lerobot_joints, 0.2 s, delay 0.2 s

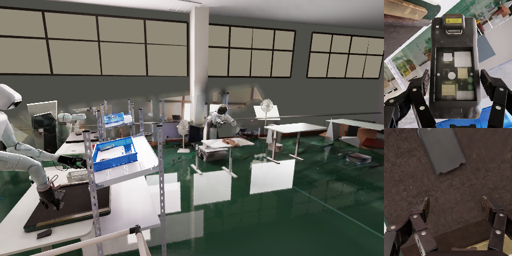R joints 82 -59 -90 58 -81 -51 40, 362 -122 70, -1 37 -93, 93 -34 -14, 72. L joints -23 58 -14 -44 47 47 -120, 506 385 184, 92 -18 -33, 34 79 51, 70. Camera 898 -1632 938, 32 92 -21, 95 -33 0
{"right_j1.pos": 82.0, "right_j2.pos": -58.8, "right_j3.pos": -90.0, "right_j4.pos": 58.4, "right_j5.pos": -81.3, "right_j6.pos": -51.3, "right_j7.pos": 39.9, "right_grip.pos": 74, "left_j1.pos": -22.7, "left_j2.pos": 58.3, "left_j3.pos": -14.4, "left_j4.pos": -44.2, "left_j5.pos": 47.3, "left_j6.pos": 46.6, "left_j7.pos": -120.4, "left_grip.pos": 71}

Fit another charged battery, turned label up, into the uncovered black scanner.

{"right_j1.pos": 86.1, "right_j2.pos": -48.9, "right_j3.pos": -98.4, "right_j4.pos": 70.0, "right_j5.pos": -93.7, "right_j6.pos": -50.4, "right_j7.pos": 82.5, "right_grip.pos": 68, "left_j1.pos": -26.8, "left_j2.pos": 53.2, "left_j3.pos": -7.0, "left_j4.pos": -48.2, "left_j5.pos": 61.6, "left_j6.pos": 49.5, "left_j7.pos": -92.4, "left_grip.pos": 46}
